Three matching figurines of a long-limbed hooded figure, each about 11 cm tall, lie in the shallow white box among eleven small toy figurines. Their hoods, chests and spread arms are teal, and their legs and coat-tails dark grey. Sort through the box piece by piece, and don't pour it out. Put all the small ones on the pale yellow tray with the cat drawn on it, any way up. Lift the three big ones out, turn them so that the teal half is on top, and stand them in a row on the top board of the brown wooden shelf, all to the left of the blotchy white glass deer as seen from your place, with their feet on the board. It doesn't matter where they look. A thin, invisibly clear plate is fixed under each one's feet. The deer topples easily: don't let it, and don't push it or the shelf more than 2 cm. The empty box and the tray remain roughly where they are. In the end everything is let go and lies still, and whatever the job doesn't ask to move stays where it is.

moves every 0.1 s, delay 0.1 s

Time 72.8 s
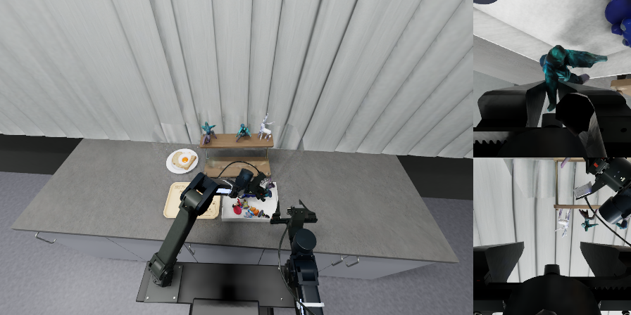C550 R553679340498507600400500498084 L539725378578558522454529584014

L486475517489482493490
L486474518489482492490
L487472519490482492490
L487471517490483491490
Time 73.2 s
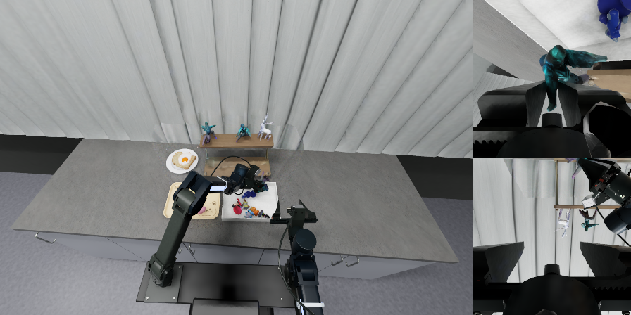C550 R553679340498507600400500498084 L533718384576557532439545565014

L486472516490483490490
L486472516491483490490
L486472516491482490490
L485471516491482489490
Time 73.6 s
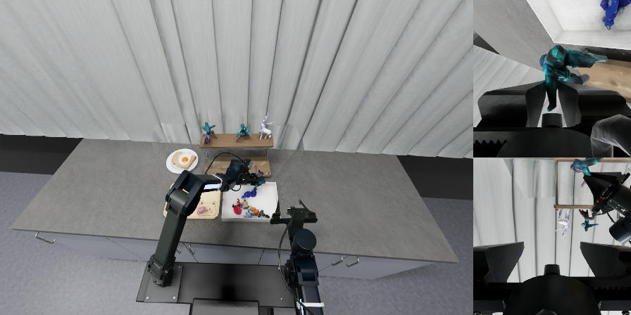C550 R553679340498507600400500498084 L527711389574554541432559544014

L491479511495489492490
L497487507500495496490
L500492503
L501492502
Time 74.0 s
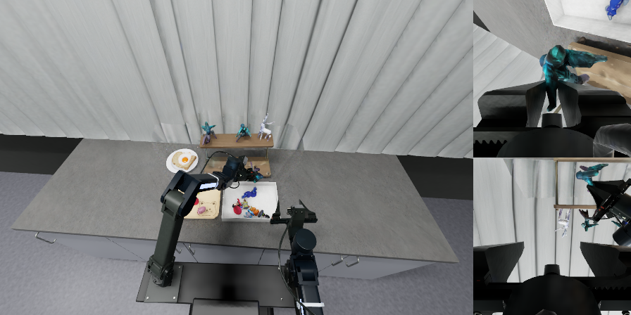C550 R553679340498507600400500498084 L524708391572552545432565533014

L501491502
L501490503
L501492502
L501496501
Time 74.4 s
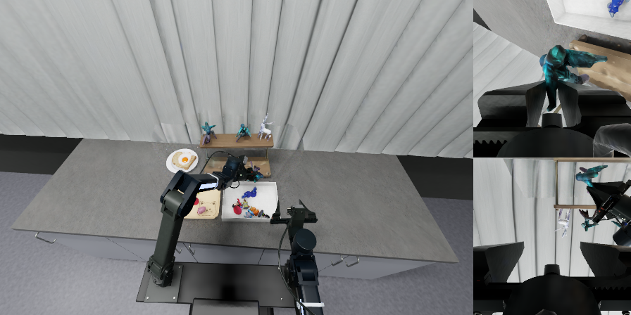C550 R553679340498507600400500498084 L525706391573551546433565534014

L500498501
hold
hold
L494491505496495496490
L487485509492489492490
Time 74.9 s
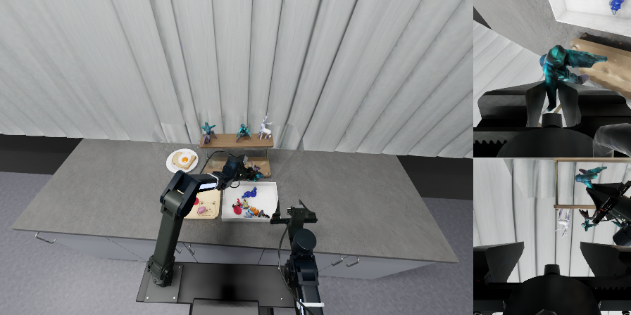C550 R553679340498507600400500498084 L525705392573550547433567533014

L482481511490485489490
L481483511489483489490
L482483510489484488490
L482483509490484488490
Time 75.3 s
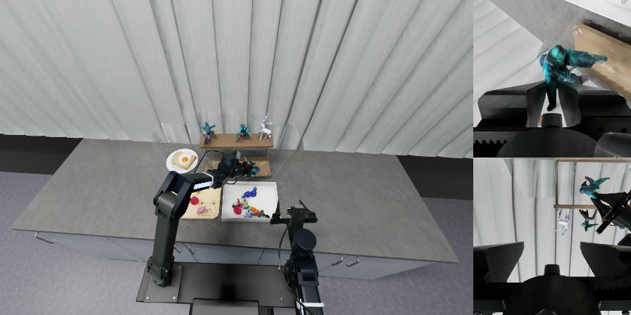C550 R553679340498507600400500498084 L518697396569546555439578511014

L482482509490485487490
L481482509490484487490
L481483508490485486490
L480483508490485486490
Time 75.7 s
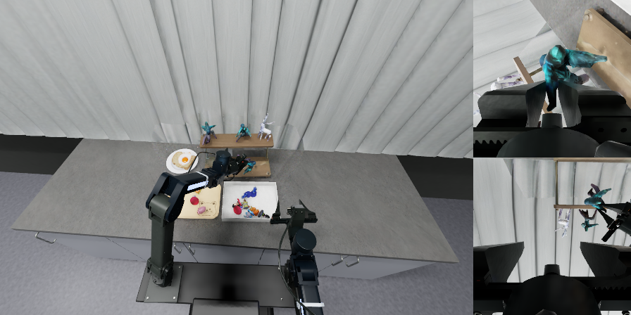C550 R553679340498507600400500498084 L511689398566541563453588492014

L480483507491485486490
L480483507491485486490
L480483507491486485490
L480484506491486485490
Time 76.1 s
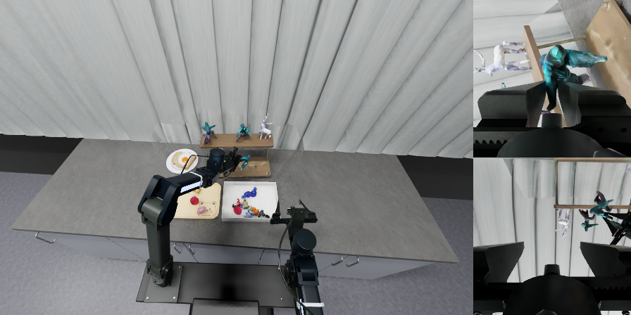C550 R553679340498507600400500498084 L504682400561537570472593475014

L479484505492486484490
L479484504492486484490
L480483504493487483490
L479483504493487483490
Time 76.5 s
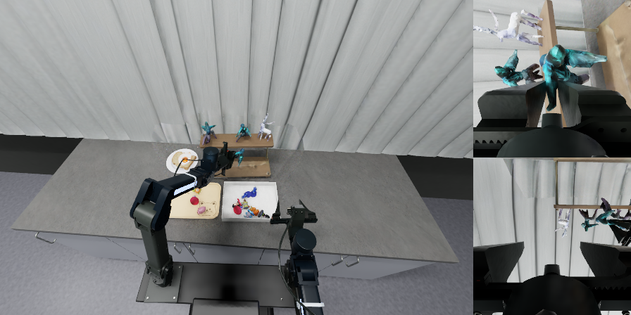C550 R553679340498507600400500498084 L497675402555532577496593464014

L479484503493487483490
L479485503493487483490
L479484502494487482490
L479484501494488482490
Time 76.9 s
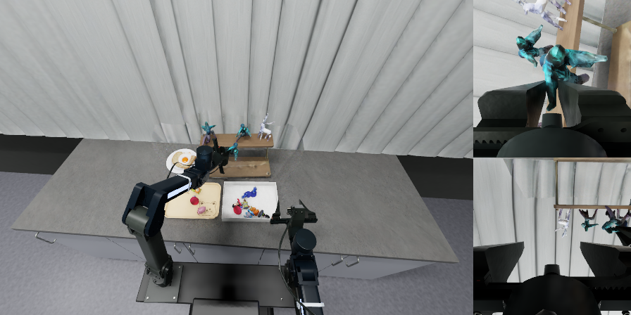C550 R553679340498507600400500498084 L489669402548526584522589459014

L479484502494488482490
L479485503495489481490
L480487506495489481490
L481487509495489481490
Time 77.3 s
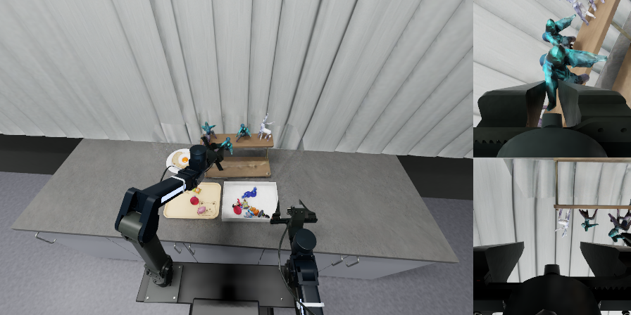C550 R553679340498507600400500498084 L481663403541521589547578460014

L486488518496489481490
L489488527497490481490
L496498534498493486490
L502508537497496492490
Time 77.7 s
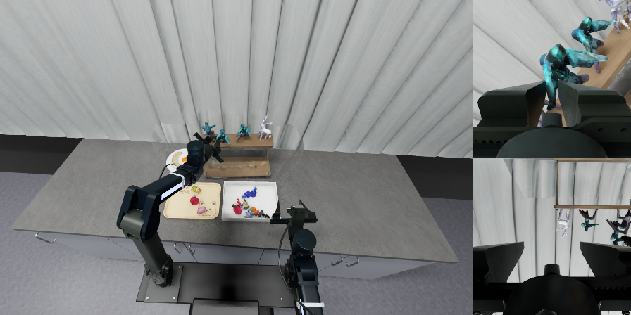C550 R553679340498507600400500498084 L477658412534515593568565465014

L505511534498498496490
L503509523498499497490
L502512517
L502514515
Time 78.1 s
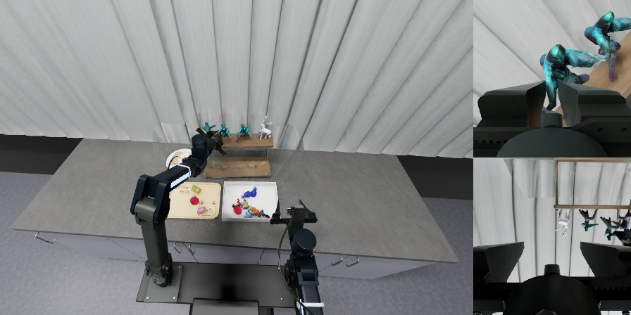C550 R553679340498507600400500498084 L479661423533515593571561465014

L503515513
L502512511
L501509509500499499490
L501508508
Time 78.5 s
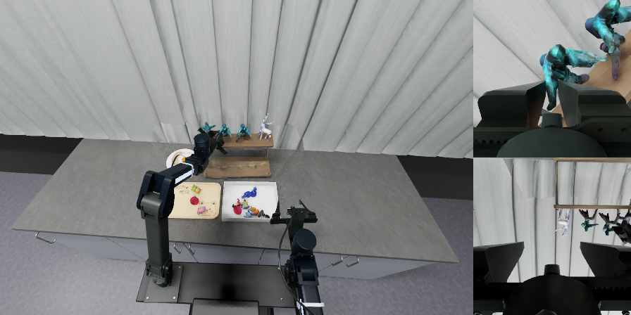C550 R553679340498507600400500498084 L479665426533515593571561465014

L501508507
L501508507
L501508507
L500508507
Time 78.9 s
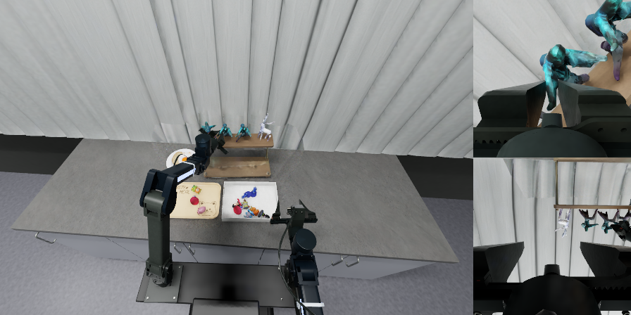C550 R553679340498507600400500498084 L480667429533515593571561465014

L500506505
L499504503
L500503502
L500504501
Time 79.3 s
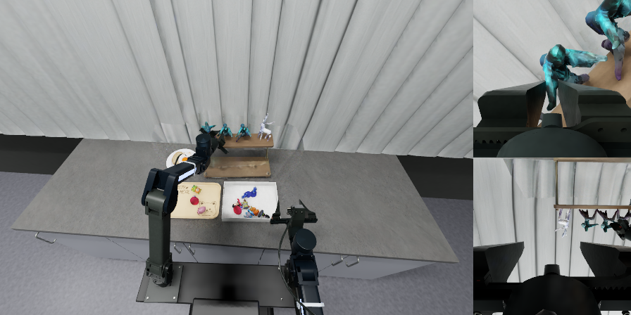C550 R553679340498507600400500498084 L480668430533515593571561465014

L500504501
L499504501
L499503501
L500502501
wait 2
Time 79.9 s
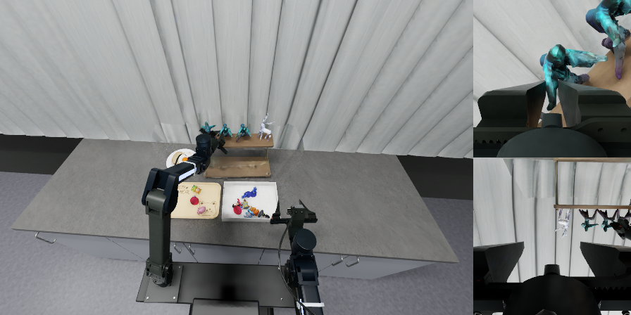C550 R553679340498507600400500498084 L480669430532515593572561465014

hold
L500501500500500499517
L500501500500500499517
L500501500499500500513
L500503499
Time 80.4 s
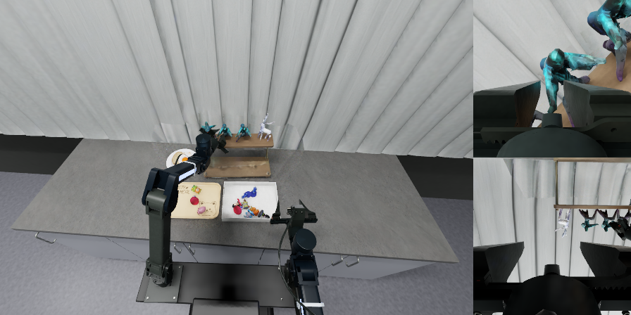C550 R553679340498507600400500498084 L480668430532514594572560466029

L500503499
hold
hold
hold
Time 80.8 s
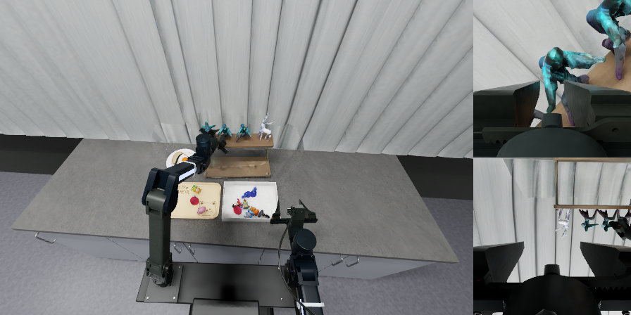C550 R553679340498507600400500498084 L480669430532515593572560465029

hold
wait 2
L495495486
L490491473
L492488479
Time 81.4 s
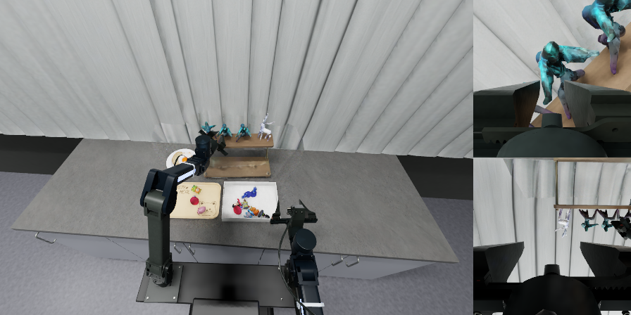C550 R553679340498507600400500498084 L478669424532518593572560464029

L496494477500501500500
L497504469497503501500
L498504469496503501500
L511512481494505501500
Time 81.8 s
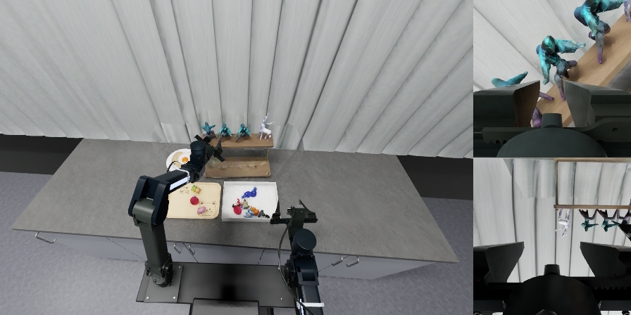C550 R553679340498507600400500498084 L476668414533520592571559461029

L521523491490507502500
L525531494488509503500
L525532494487508503506
L525531492487508503506
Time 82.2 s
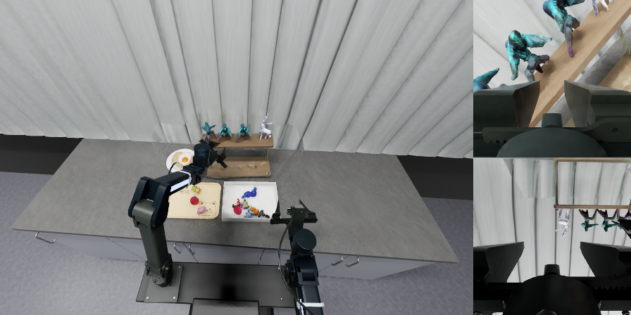C550 R553679340498507600400500498084 L484678411541533585565555447031

L525530491488508502500
L523531489487508502500
L523531488487508503500
L522529488487507503500
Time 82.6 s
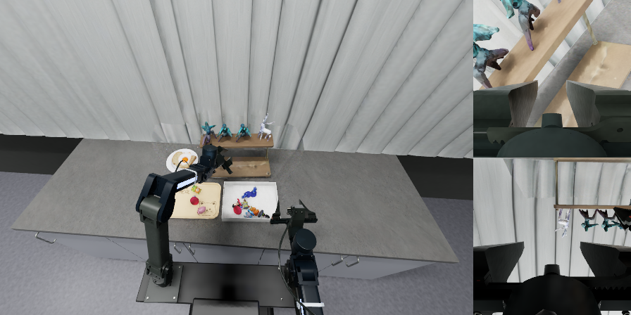C550 R553679340498507600400500498084 L493689408548548574557547433034

L521529485487507503505
L521530483486508503505
L520528483487507503500
L519528481487507503500
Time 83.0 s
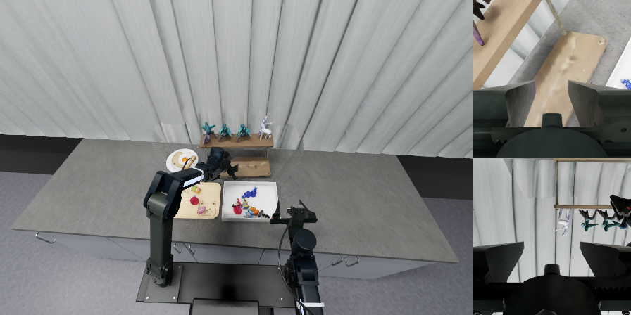C550 R553679340498507600400500498084 L501700402552561560549537421038

L519528479486507503500
L517527479486507503500
L516527477486507503505
L515527475485507504505
